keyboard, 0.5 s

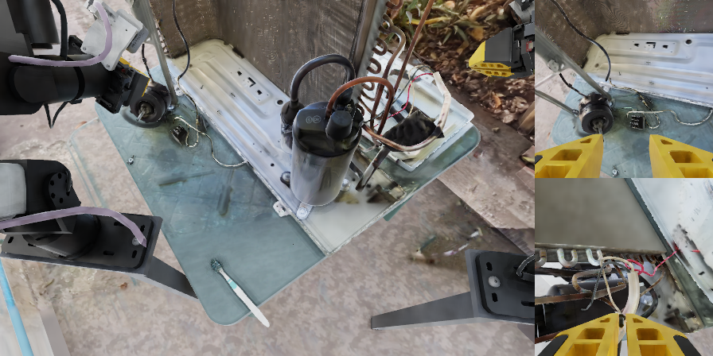R 334 425 425, -73 61 30, 66 75 7, 3. L -253 382 398, 22 65 72, 79 32 -53, 28. Camera 722, -6 89 45, 100 7 0

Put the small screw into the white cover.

R> d26 f51 w18 i2 q5 l6 x3 L> a31 f33 w10 k9 q11 l3
